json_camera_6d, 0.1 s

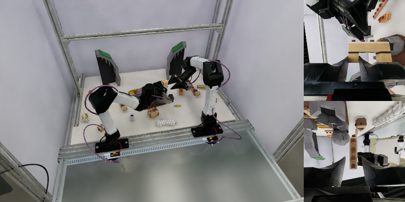R 126 -102 1290, -69 69 22, 40 62 -67, 53. L 55 -108 1235, 58 -50 64, -6 76 65, 31. Camera 999, 0 -73 -69
{"right": {"position": [0.126, -0.102, 1.290], "rotation": [0.599, 0.373, 0.708, 0.404, 0.623, -0.670], "gripper": 0.053}, "left": {"position": [0.055, -0.108, 1.235], "rotation": [0.811, 0.413, -0.414, -0.055, 0.758, 0.650], "gripper": 0.031}}

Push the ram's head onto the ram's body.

{"right": {"position": [0.128, -0.100, 1.289], "rotation": [0.603, 0.385, 0.699, 0.392, 0.620, -0.680], "gripper": 0.054}, "left": {"position": [0.052, -0.112, 1.232], "rotation": [0.820, 0.402, -0.408, -0.038, 0.749, 0.662], "gripper": 0.000}}
